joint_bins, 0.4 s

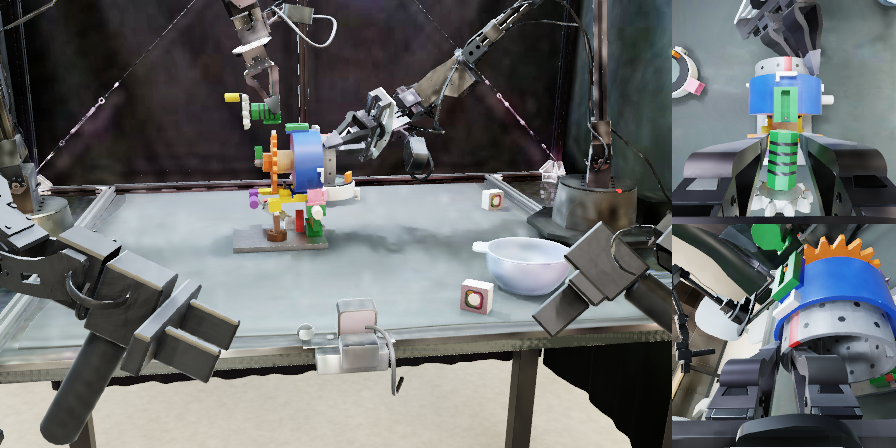R joints -27 7 37 -79 -55 -80, 40 -17 172, -48 83 -29, 64 10 -76, 3. L joints 11 -6 8 -5 66 11, 66 77 233, 1 -38 -93, -100 -2 0, 24. Camera -1022 106 369, 95 -11 -30, -12 -99 0

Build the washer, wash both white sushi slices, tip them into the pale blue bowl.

125 132 127 131 119 135 0 128 130 127 128 127 127 0
